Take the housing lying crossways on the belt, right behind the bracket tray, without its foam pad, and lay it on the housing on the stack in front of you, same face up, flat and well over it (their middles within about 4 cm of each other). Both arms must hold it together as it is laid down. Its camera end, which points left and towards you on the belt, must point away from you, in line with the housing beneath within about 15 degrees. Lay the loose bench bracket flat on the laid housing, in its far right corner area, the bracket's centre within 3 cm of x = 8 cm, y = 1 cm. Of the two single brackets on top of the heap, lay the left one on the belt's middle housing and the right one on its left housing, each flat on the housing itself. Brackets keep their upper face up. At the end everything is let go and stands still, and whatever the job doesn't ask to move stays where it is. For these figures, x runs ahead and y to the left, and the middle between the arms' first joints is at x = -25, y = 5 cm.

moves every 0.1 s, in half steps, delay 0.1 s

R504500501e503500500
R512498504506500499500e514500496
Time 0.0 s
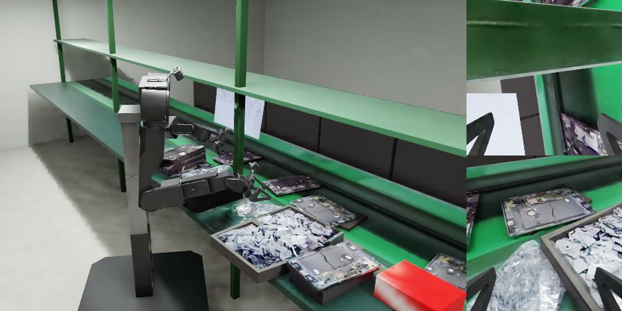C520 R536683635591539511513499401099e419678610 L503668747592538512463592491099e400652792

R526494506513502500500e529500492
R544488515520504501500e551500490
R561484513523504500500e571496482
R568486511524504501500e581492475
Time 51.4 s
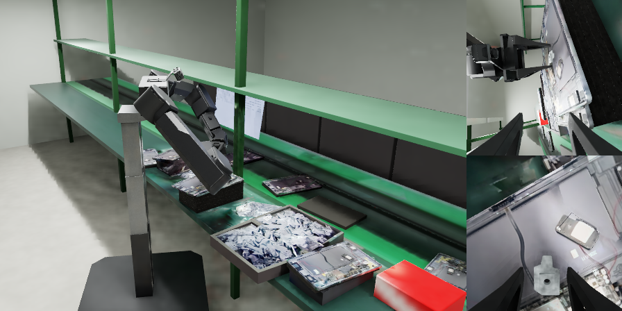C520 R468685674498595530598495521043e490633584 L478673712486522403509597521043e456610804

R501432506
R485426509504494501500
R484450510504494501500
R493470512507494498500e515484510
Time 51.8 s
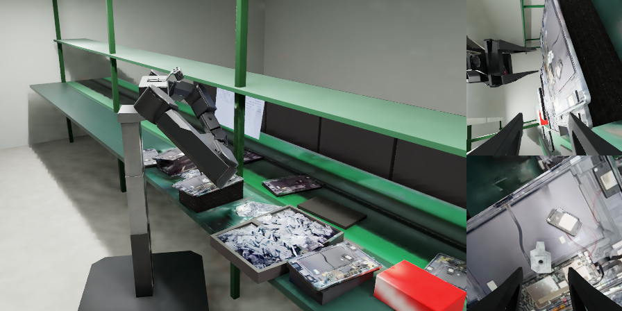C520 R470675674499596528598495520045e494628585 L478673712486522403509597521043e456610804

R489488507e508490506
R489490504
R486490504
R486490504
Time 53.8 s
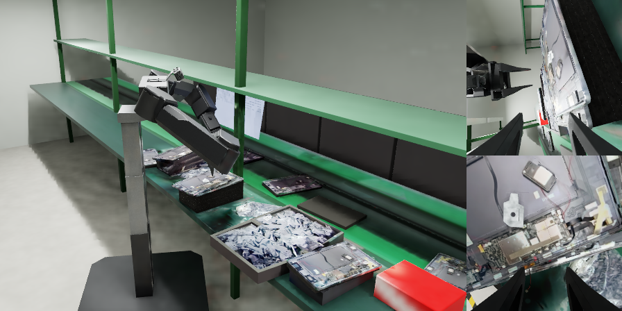C520 R484674659497598522596497529040e494609573 L478673712486522403509597521043e456610804

R572522432487506497500 L499500492501494508500
R570526428487508497500 L496496486500492510500
R570530431488508496500 L491500483503490515500
R569534429487508497500 L489500481505488519500
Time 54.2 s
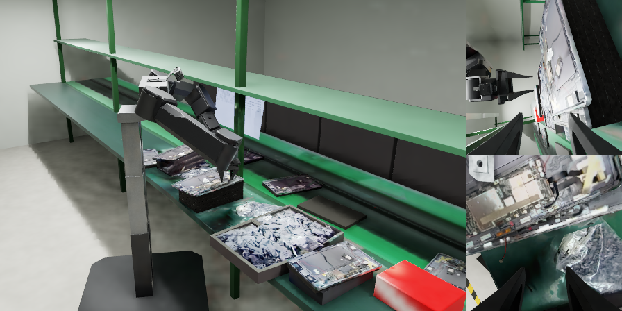C520 R494678650496599517595498532040e492604570 L479673710490524403501597524043e455610804

R567538428485508496500 L489496478504488518500e489504504
R569538429487506494500 L490492477502488520500e489504504
R564540428488506496500 L491490475499484520500
R564540426488508496500 L486496473502486520500
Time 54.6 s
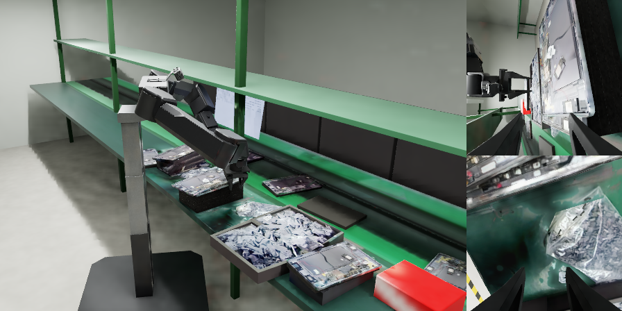C520 R504684642497599511594499534040e492603569 L479673707497526404486595527043e455610805

R562540424487508497500 L484496475502488520500
R564540423487508497500 L484496475502488520500
R564538426485506496500 L486496476502488520500
R559534432488506496500 L482496471504486524500
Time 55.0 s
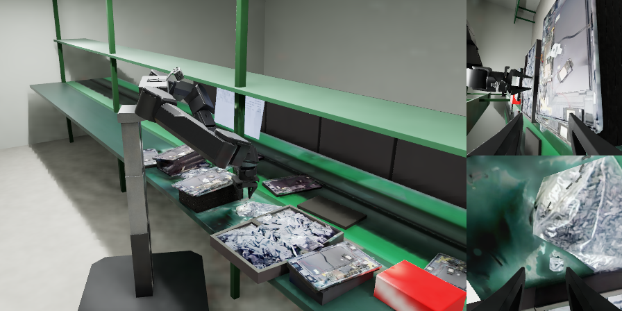C520 R514691631498600505594500533040e492602569 L478673703504529405470592527043e454610805

R553532440490504497500 L483498466505482529500
R535522456491504498500 L477496461503484528500
R519512476494504498500 L477496459503484528500
R508504493 L476494456502484530500
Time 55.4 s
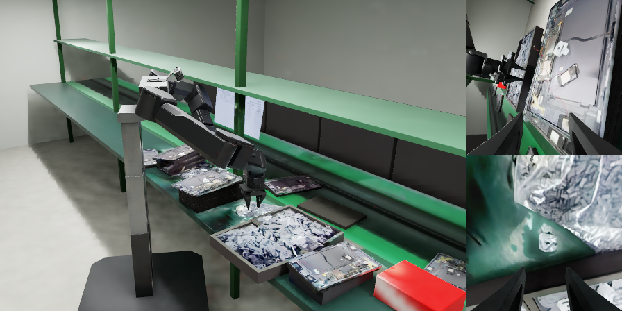C520 R520695623499600501595501531040e492602569 L478674699514536408448582524043e455610804

R504502495 L475494457502484530500
R505502494 L477496459503484528500
R505502494 L475496457503484528500
R505502494 L479494455502484530500
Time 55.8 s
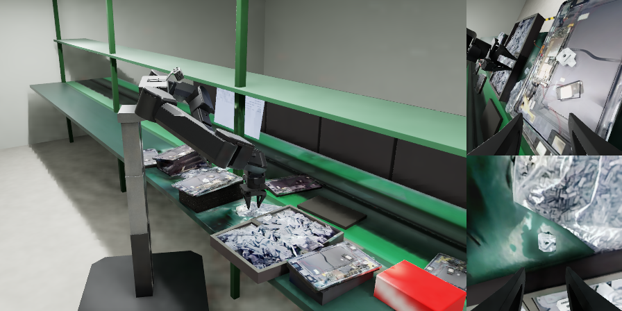C520 R520695623499600501595500532040e492603569 L475674694520545413429568518043e458613801

R504502495 L479492455502484530500
R502502497 L481492457502484527500
L478492457502484527500
L480492458503482528500
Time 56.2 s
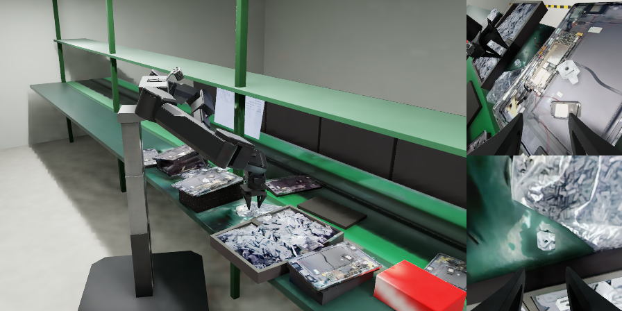C520 R521695623500600500595500532040e492603569 L473675688523554419414551509043e462617797

L481490457502484527500
L480490454500484526500
L481492457502482527500e510546467
L478492457502482530500
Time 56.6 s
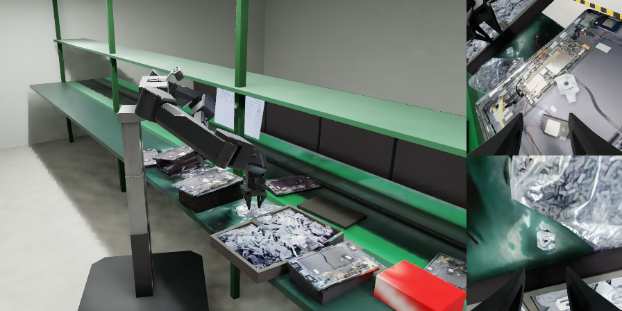C520 R521695623500600500595500531040e492603569 L472675682525562426406533497043e465623792

L481490457500482528500
L482490455500484528500
L482492455500484528500
L486504463499488520500
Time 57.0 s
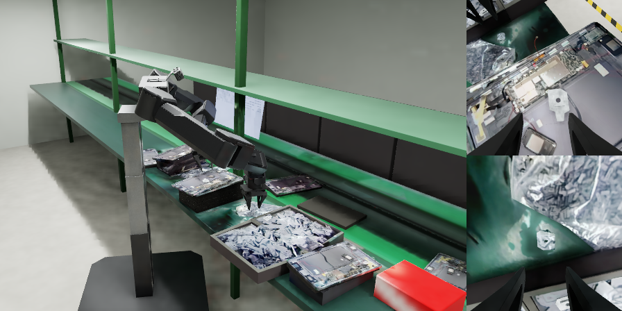C520 R521695623500600500595500531040e492603569 L470675676523570432403514482043e467630786

L487514472497492513500
L491522483500494513500
L494522485501494511500
L504520488
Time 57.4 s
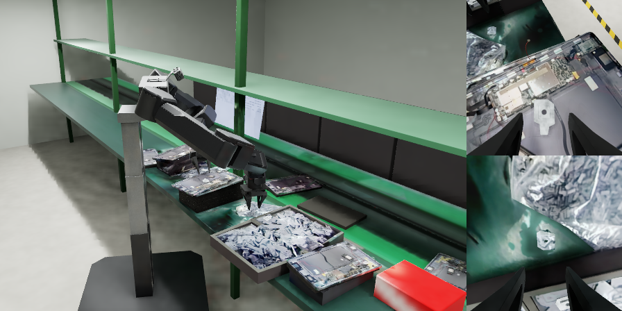C520 R521695623500600500595500531040e492603569 L468677673520571433403506478043e468634782

L502522491
L504524495
L502524497
L501522496
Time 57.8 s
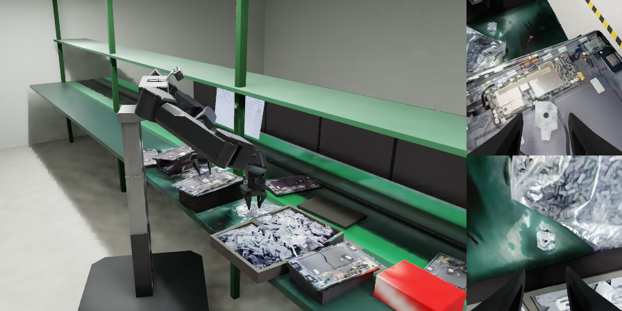C520 R521695623500600500595500531040e492603569 L468679673521572433403506476043e468636781

L498516496
L498512496
L497510495
L497510495
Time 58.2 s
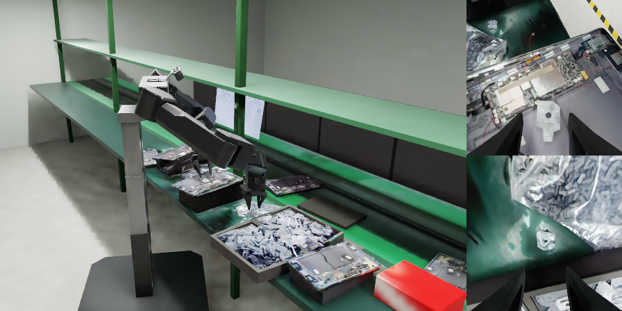C520 R521695623500600500595500532040e492603569 L469680673521572433403506476043e468636781

L497510495
L498506496
hold
hold
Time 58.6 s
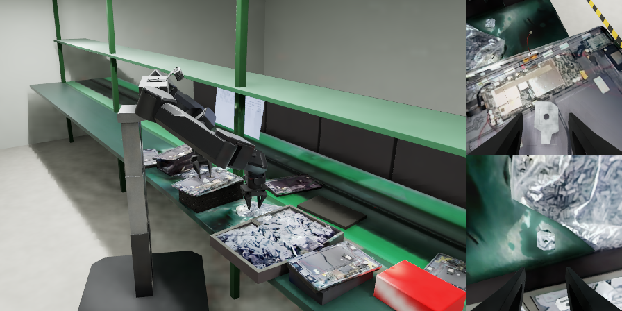C520 R521695623500600500595500532040e492603569 L469681672520572434403505476043e467637780

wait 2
R500512500
R500526500
R498536499
R491542498500498503500
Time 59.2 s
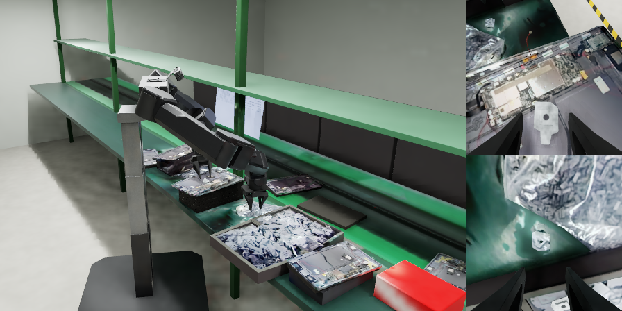C520 R522698623501600501595499532040e493604570 L468682672520572434403505476043e467637780

R492536497
R494528495
R494522495
R491522495
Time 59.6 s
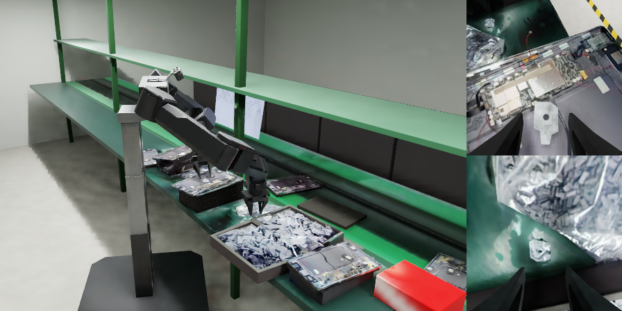C520 R522702623501600501594499533040e493606572 L468682672520572434403505476043e467637780

R490524497499498502500
R491524498
R490524497
R492518497
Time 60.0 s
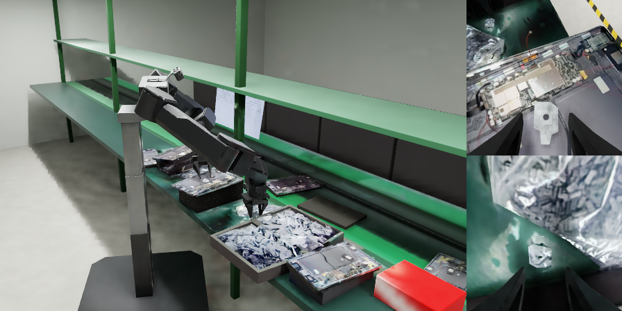C520 R522705623502600501594498534040e494608573 L468682672520572434403505476043e467637780

R491512495
R492508497
R491508498
R491508498
R491506498
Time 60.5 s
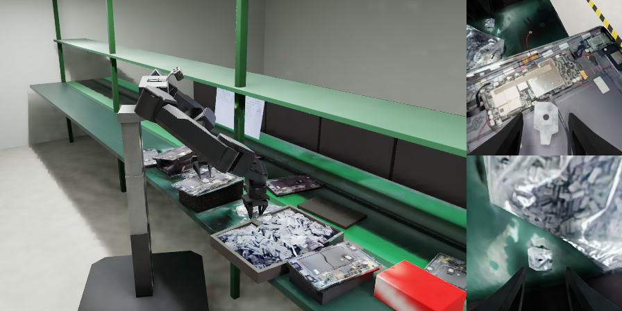C520 R522706623501600501594499534040e494609573 L468682672520572434403505476043e467637780

R496504499
hold
hold
R496508502 L501510496500502500500
R492514504 L501516493500504500500
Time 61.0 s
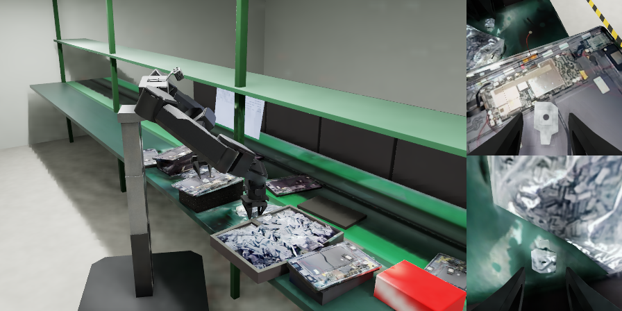C520 R521707623501600501594499534040e494609573 L468682672520571433403505477043e467637780

R488516506 L502520494
R490510503 L500514500
R496506502 L496516502
R500506500 L497516500
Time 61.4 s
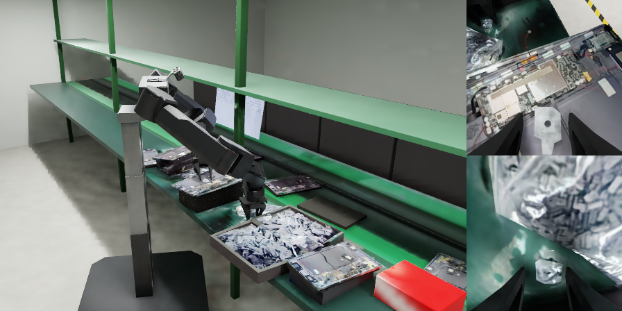C520 R520709624500600500594499534040e494611574 L469684671520571433403505477043e468638779

R500510500 L498522503
R500510500 L496520502
R498510499 L498520503
R500510500 L496518505
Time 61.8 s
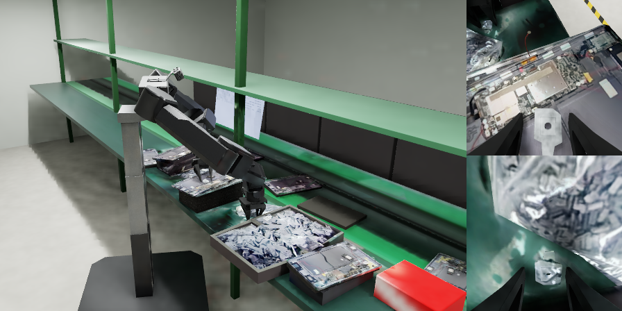C520 R520710624501600501594499534040e494611574 L469685670520570432403506478043e467638779

R500510500 L496518505
R498510499 L496518505
R500510500 L496518505
R498510499 L496516505
R498510499 L496516505
R500510500 L496516505
R498510499 L494516511
R498510499 L494516518
R498510499499500502495 L494516518504500501495
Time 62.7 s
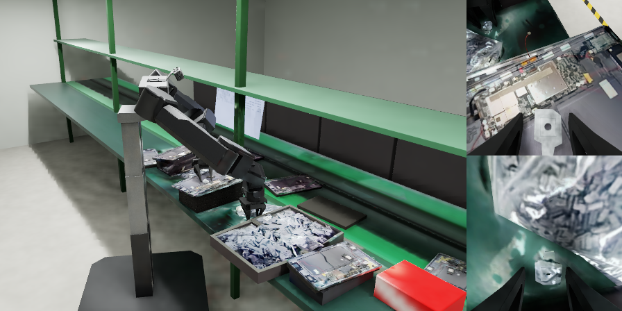C520 R520710624501600501594499534040e494611574 L469685670520570431403506478043e467638779

R498510499499500502495 L493516515504502501495
R500510500499500502492 L493516512505500504492
R503510500498500499492 L497516513506498502492
R501510498498500499492 L497516513506498502492
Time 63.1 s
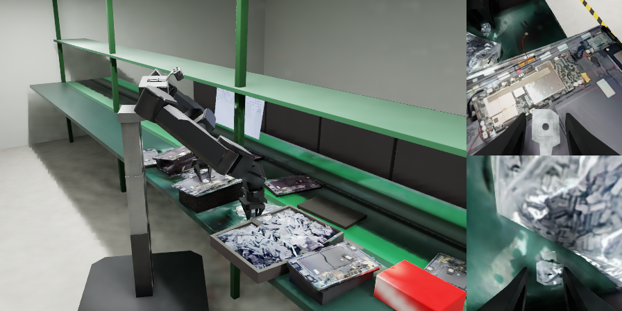C520 R520710624500600501594500535030e494611574 L469685670519569431402506479033e467638779

R498504499498500499492 L496514512505500504492
R498504499498500499492 L496514512505500504492
R498504499500502500492 L498514512504498501492
R498504499500500500492 L498512512504498501492
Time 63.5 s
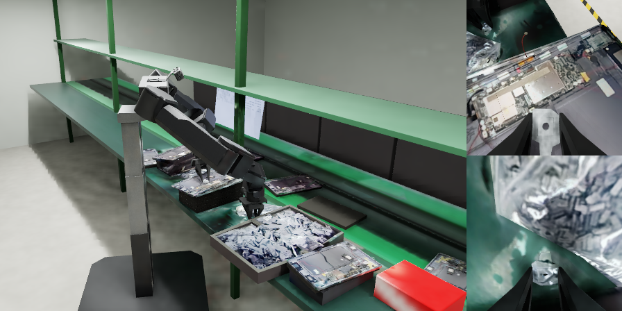C520 R520710624500600501594500535024e494611574 L469685670519570431402506479025e467638779

R500504497500500500495 L496514512505500504495
R500504497500502500495 L496514512505500504495
R500490497498502499506 L498502512504498501506
R500476497 L498490512
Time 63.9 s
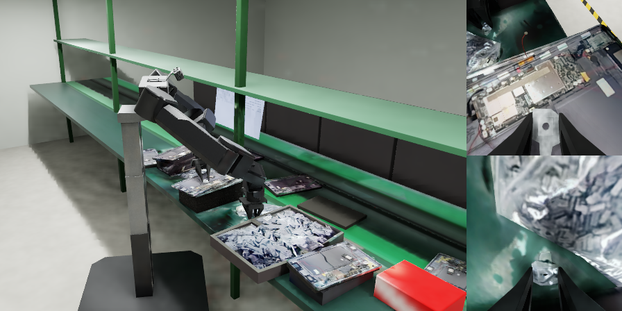C520 R520710623501600500594499535024e494610574 L469685670519570431402506479024e467638779

R498452499 L497472510
R500432500 L499454507
R511416499 L503438502
R514414488 L504426495494502498500
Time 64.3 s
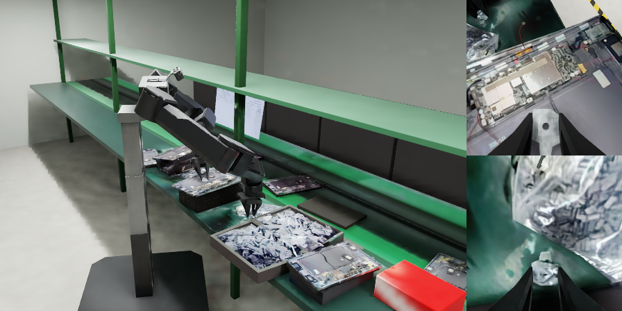C520 R518702625499600499593502536024e494608573 L467683673518574436402504479024e468637780

R510442490 L506438492491502495500
R509468495 L505458491492502494500
R505486494 L501476496
R503486492 L501478496
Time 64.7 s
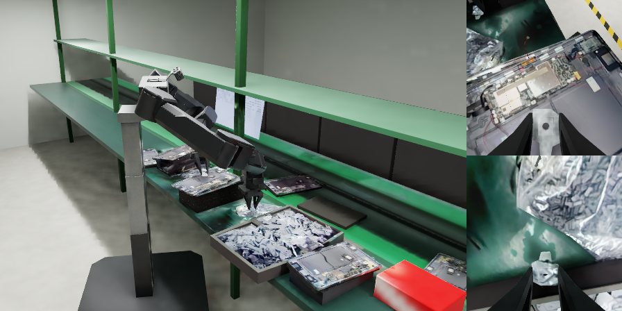C520 R519696625500600500594501535024e493603570 L468678672518573434402505479024e469635780

R503486492 L501478496
R506488492 L501478496
R508490496 L505482497
R504494501 L506488499
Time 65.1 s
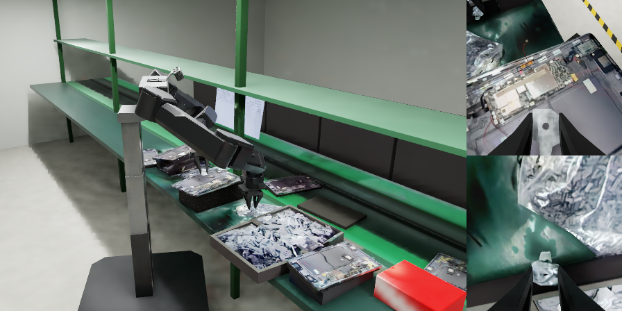C520 R519695624500600500594500535024e492603569 L467676672518572433402505479024e469635780

L503494500
hold
hold
hold
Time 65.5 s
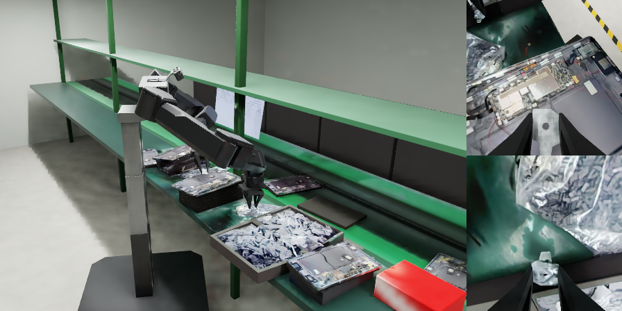C520 R519695624500600500594500535024e492603569 L468675672518572433402505479024e468634782

R492488519500504500500 L506500518499492502500
R483476540500510500500 L511500534497484500500
R474468561502510497500 L515504552497476500500
R471466572504508498500 L507506552497476500500
R466466575503506500500 L502506552498476503500
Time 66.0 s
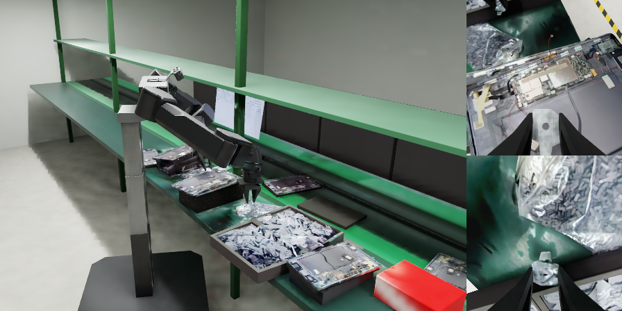C520 R515689631500600499597500523024e493602570 L472675681530570435407507465024e463632788

R472466577502508497500 L505504552496476502500
R469464590505506497500 L507504552496476502500
R465464589506506499500 L506508553498476503500
R463466585506506499500 L507506552496474502500
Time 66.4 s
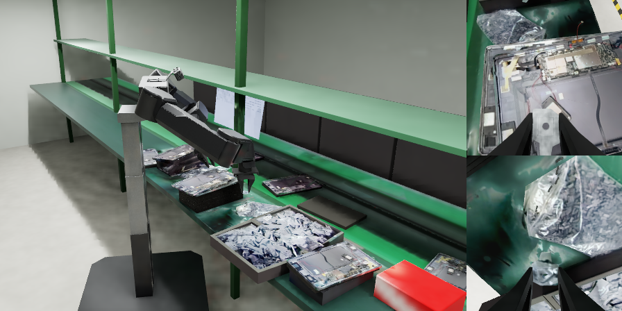C520 R511682642502600498599498511024e495603573 L475675691541569440414506449024e454631795

R464470584504506498500 L507506552496474502500
R460472586503506500500e541498558 L506506551497476500500
R469484562e536486549 L501504531499486502500
R472486557501498498500 L501506531499486502500
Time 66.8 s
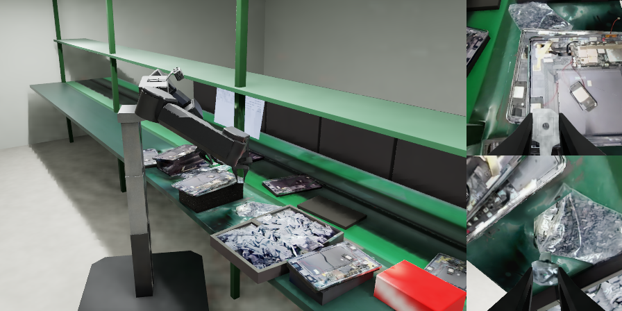C520 R506676655504600500600496504024e500604580 L478675701551567446424506435024e446630801

R470488560501510498500 L507504539496480502500e458500518
R455486582502506501500e542500579 L505508555498476503500e449496523
R447490596503504502500e548496597 L507510559498474503500
R456494585500504497500 L509508553496474502500
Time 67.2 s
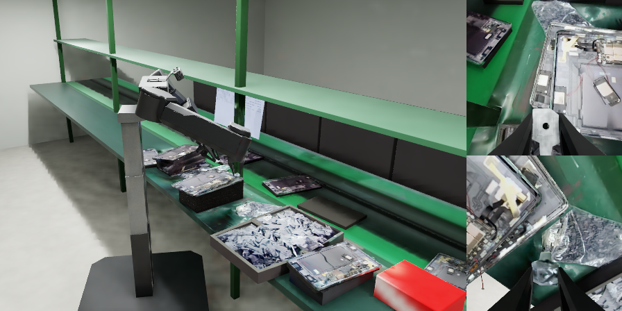C520 R502674666505600499599495491024e506603591 L481675711560565453435505424024e439628805

R459496580500508497500 L509506550496474502500
R467518558e525500578 L507510559498474503500
R475540539503496502500e519494563 L511508567496472502500
R487542507494498501500 L508510560499476502500
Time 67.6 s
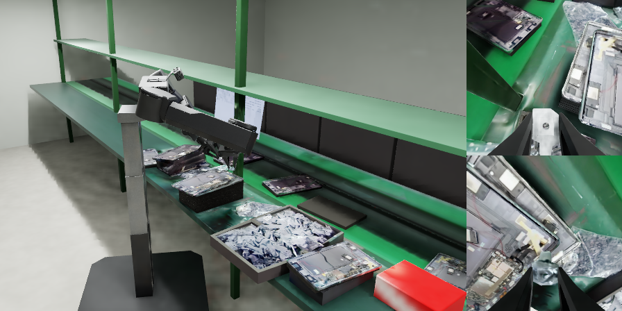C520 R496676677505600500599495487024e511603603 L485675722568563463451502413024e433625808

R502528507 L507514559500480503500
R500526513 L509518566498482503500
R497530513e510492533 L514518582500480503500
R497526510e511484534 L509522566505484504500
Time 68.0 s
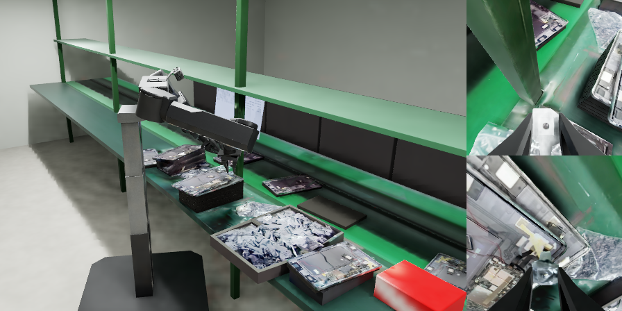C520 R497680677506600501599494485024e512602607 L487674734573562470463499407024e427619812

R495520506496494502500 L508524560505490504500
R504514511 L506528566502492507500
R503518510 L511530596508488506500
R500516510 L509526576508490503500
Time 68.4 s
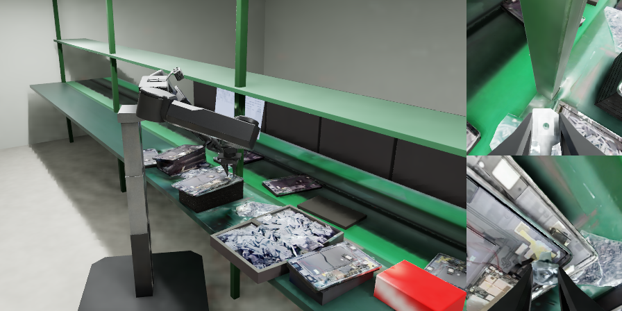C520 R498682677506600499599494486024e512601609 L489676745573563474467498406024e422612815

R495516509 L506528566506496505500
R495518509 L502532568504502508500
R493520509 L508534596509500507500
R493518509 L511526586509496505500
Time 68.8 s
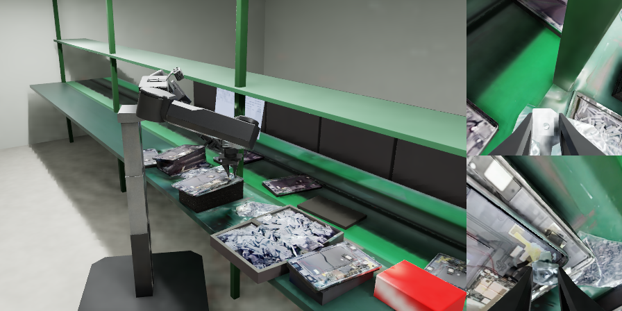C520 R498682676506600499599494485024e512601609 L489680754569566472464498407024e418605817

R490516510 L516520579508498503500
R488514511 L510522574503504505500
R490514510 L514528598509502505500
R490514510 L513524590510496503500
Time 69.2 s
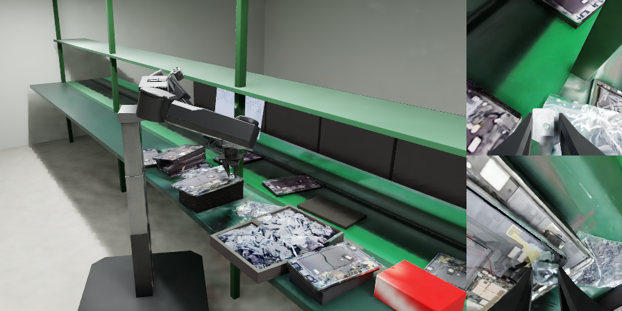C520 R498683677506600499599494485024e512602609 L490683765566568469460497408024e416599818

R491512508500498500514 L514522582508498503500
R496506505500500500512 L508522573503504505500
R496506502500500500508 L515526601508500506500
L513520587509496505500
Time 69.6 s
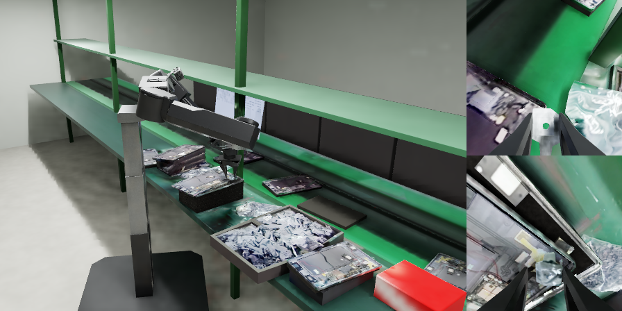C520 R497684678506600499599494487035e513603610 L491686774563570466456497410024e415597818

R502498501e502492507 L512526581509498502500
R500494500e503488505 L508536573505504504500
R502490501 L510542584508500506500
R498470499 L510552561508496503500
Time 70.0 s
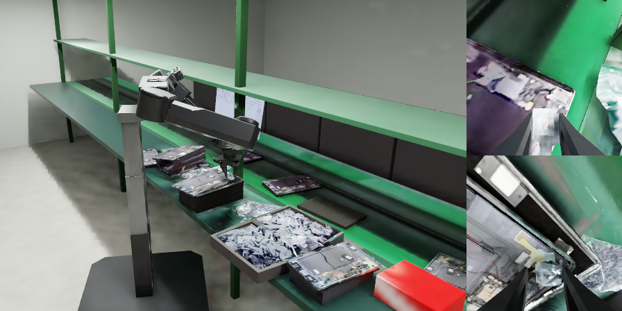C520 R497684678506600499599494486035e513602611 L493690790560573467454498411024e416597818

R500450500 L505562529
R503430502 L498566509
R508422503 L488568506501500506500
R507446501e504444498 L481560508502498507500
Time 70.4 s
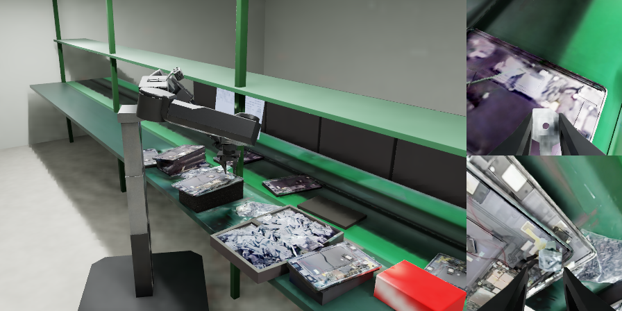C520 R496676678505600498599495487035e513597611 L496697792563571468454500411024e419602817

R504472501e503456505 L484554510502498507500
R506488492 L485542503501500506500
R498492496 L485540509502498507500
R498492499 L482532506502500507500
